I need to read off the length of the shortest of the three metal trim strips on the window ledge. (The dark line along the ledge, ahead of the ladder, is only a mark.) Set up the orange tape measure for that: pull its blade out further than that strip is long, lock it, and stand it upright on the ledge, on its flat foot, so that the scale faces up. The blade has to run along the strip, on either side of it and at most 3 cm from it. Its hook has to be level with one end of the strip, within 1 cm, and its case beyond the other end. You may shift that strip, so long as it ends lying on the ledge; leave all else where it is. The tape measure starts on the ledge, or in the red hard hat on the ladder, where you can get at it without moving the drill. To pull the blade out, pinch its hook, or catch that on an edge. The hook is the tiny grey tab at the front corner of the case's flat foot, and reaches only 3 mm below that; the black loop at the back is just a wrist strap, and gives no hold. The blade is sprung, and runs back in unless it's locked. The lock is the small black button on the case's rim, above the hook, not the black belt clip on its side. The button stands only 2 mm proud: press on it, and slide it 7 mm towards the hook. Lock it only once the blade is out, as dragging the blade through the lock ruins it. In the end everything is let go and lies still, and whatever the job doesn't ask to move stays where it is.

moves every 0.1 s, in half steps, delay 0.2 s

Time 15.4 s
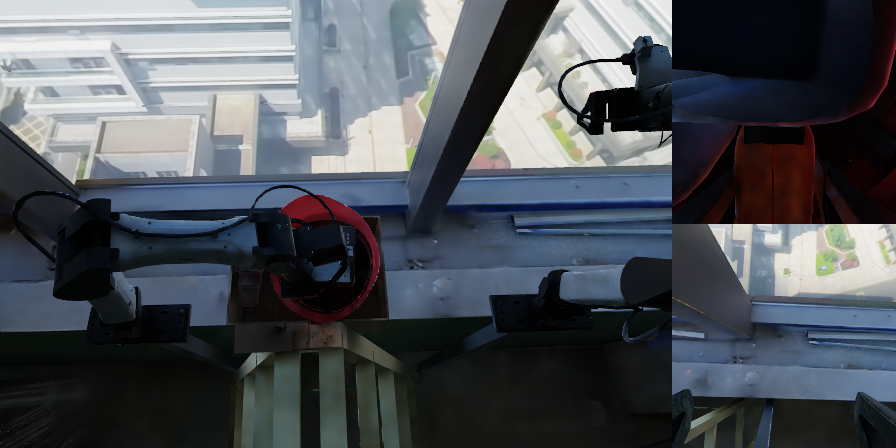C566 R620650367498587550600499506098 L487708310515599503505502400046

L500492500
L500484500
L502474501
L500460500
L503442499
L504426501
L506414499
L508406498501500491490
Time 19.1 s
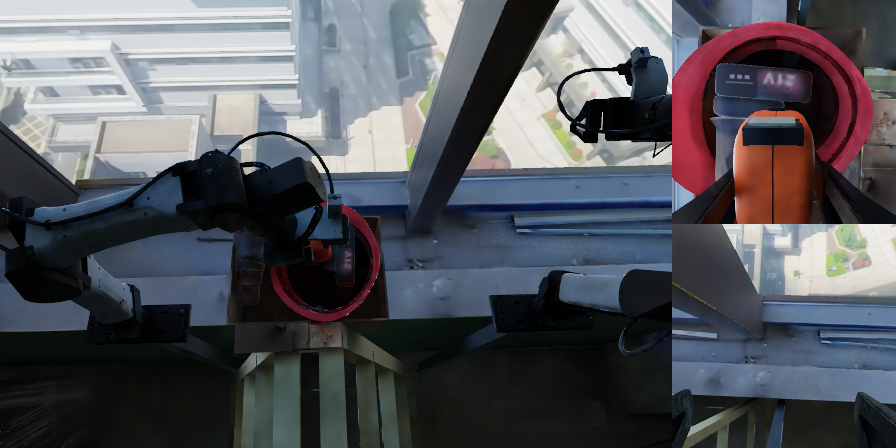C566 R615653363489584553599510505098 L490667316544590503506500400046

R419510456512504561500 L537480524491512460490
R416512454511504563500 L539484524491514460490
R413510454510504562500 L543484522491516460490
R436504467505502547500 L527496506493514474490
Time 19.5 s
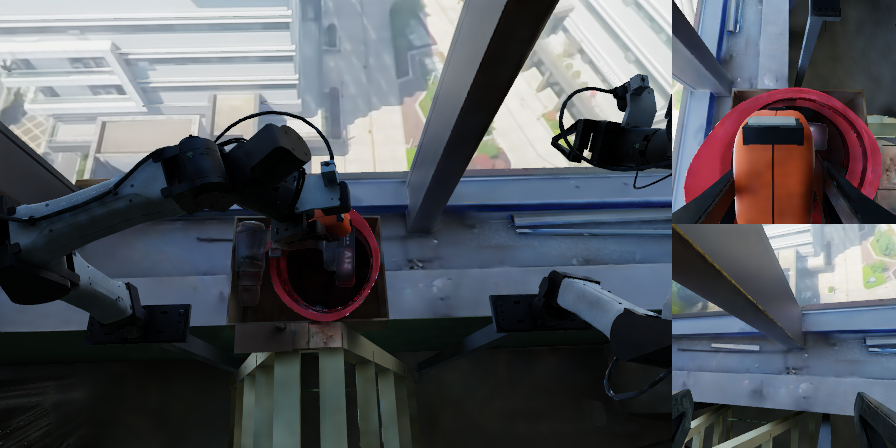C566 R604657356470574560594534505098 L499661325566575501504498400046

R434504466501500549500 L527498506492516473490
R428508464502498552500 L538494515493516467490
R417514455500496558500 L549490530493516460490
R414512452498498561500 L552498534491518460490
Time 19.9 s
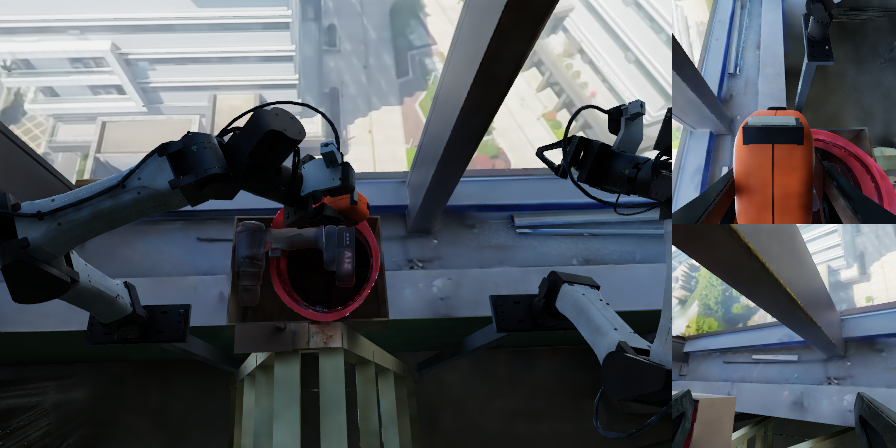C566 R595658350456562565585553507098 L506656330581559498499497400046

R421510460494498563500 L556514535487520465490
R428510464488498562500 L558532539482520469490
R453508476483500547500 L540544519481516485490
R456504483483500544500 L538540523479514484490
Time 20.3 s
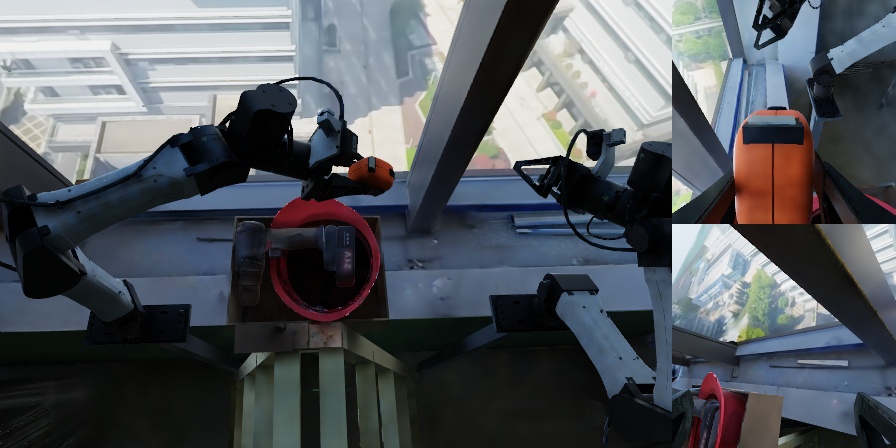C566 R582660344438542566567573515098 L516648340594533494493503400046

R453498491488498547500 L544524532483512475490
R463500490487498537500 L536524529484510480490
R464500496483500539500 L534536535479510484490
R459490504487500542500 L543526543481510475490
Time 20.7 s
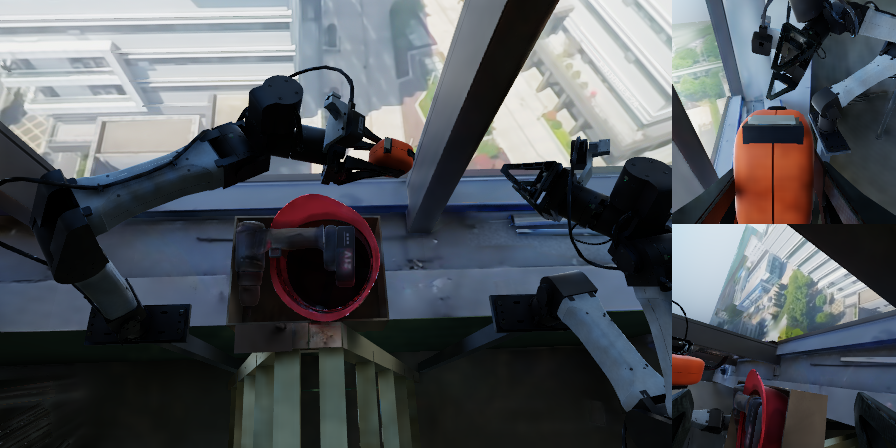C566 R575660342427530562549586515098 L522647347598516489489503401046

R468496501487500534500 L534524535482508483490
R468496508483502537500 L533524541478508483490
R460486517487502542500 L536498548484510470490
R451482520487498549500 L535488552484510463490
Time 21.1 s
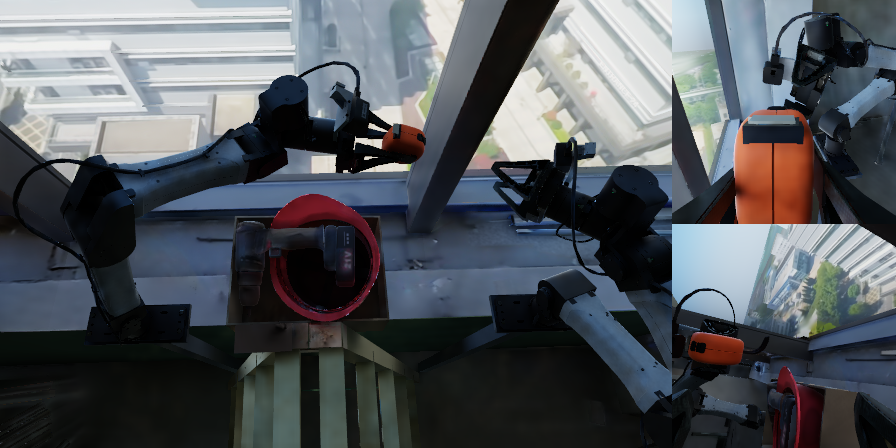C566 R568657343421516559532594516098 L528649353599501486486501401046

R450490529480498549500 L529504553479512467490
R448500538475500548500 L521520540477510480490
R447502539475498548500 L518526531476510489490
R452508540476500547500 L512520518481506497490
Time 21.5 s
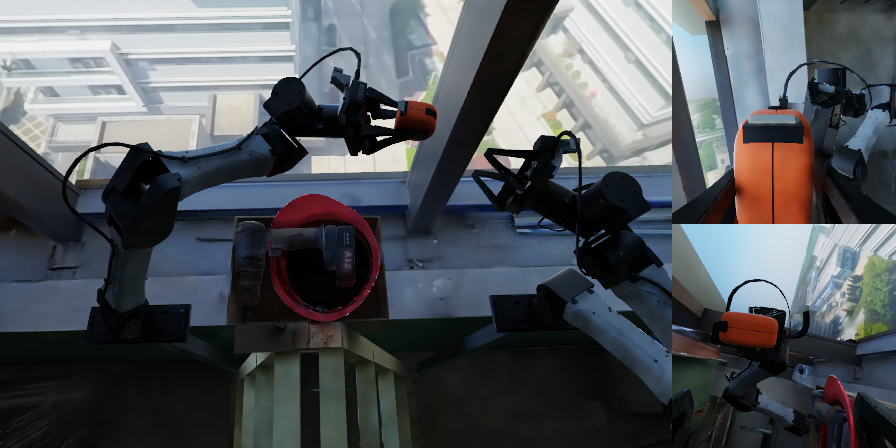C566 R559650346416492554504598520098 L532643361595477481481506402045

R460514538477500542500 L508510510487504498490
R473518530477502531500 L506510506490502501490
R479518524482502524500 L507510507493500500490
R482510519487502523500 L506514509493498500490
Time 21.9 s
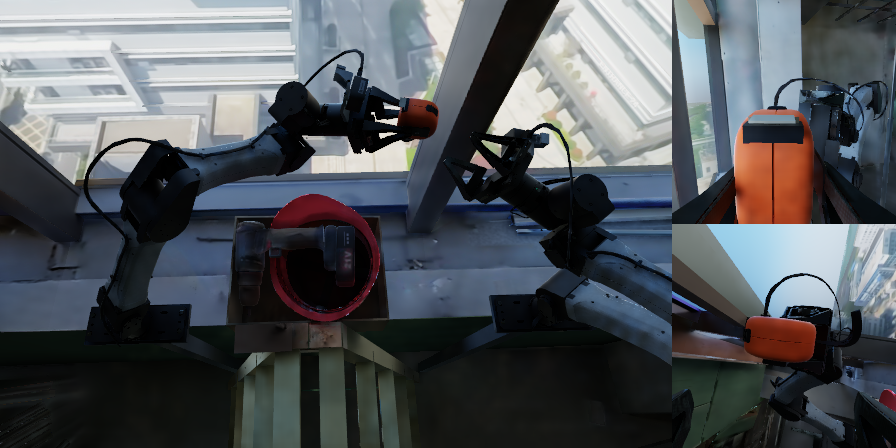C566 R550649351419475553480597515098 L533644362594474479478501402045

R483506518489502519500 L506512509494498498490
R484512516487502516500 L506514509494498501490
R491508511491502513500 L506514509
R491506511493502510500 L503506507
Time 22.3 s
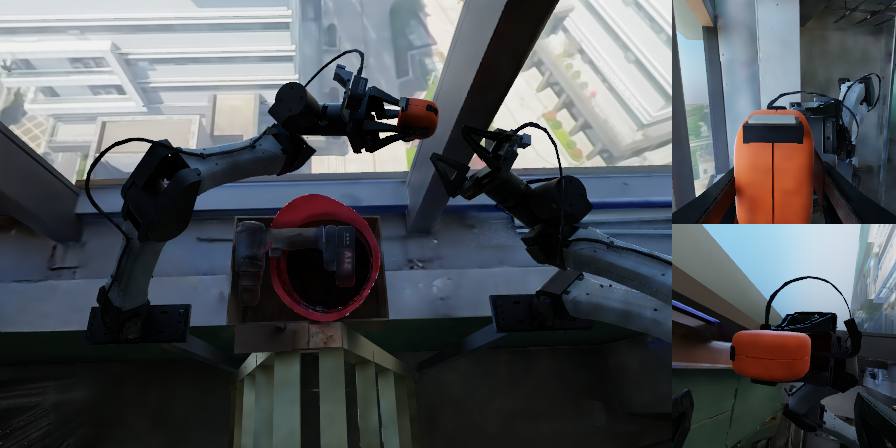C566 R547649354422469554470595512098 L533645362594473478478500403045

R491506511494502506500 L501500506
R488502511494500506500 L502498504
R490494508497500508500
R492490504498500506500
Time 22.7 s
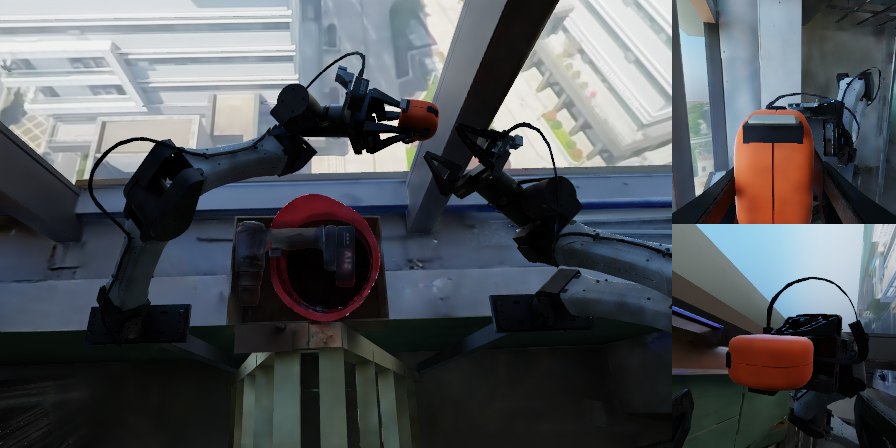C566 R545651356423468555468594510098 L533646363594474479478499402045

R496486502
R497482501
R498482499
R498482499
